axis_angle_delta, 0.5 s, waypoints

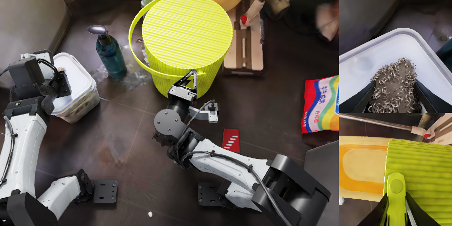R 293 -95 251, 92 -38 1, -2 -7 -100, 21. L 324 316 161, 69 18 -70, 26 -97 0, 46. Camera -13 -40 835, 33 1 -94, 2 -100 0

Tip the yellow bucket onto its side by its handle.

right position: 0.0 0.0 0.0; rotation: -0.87 0.18 -0.46 0.1; gripper: 0.0
left position: 0.1 0.2 1.2; rotation: 0.16 -0.99 0.04 2.0; gripper: 3.9
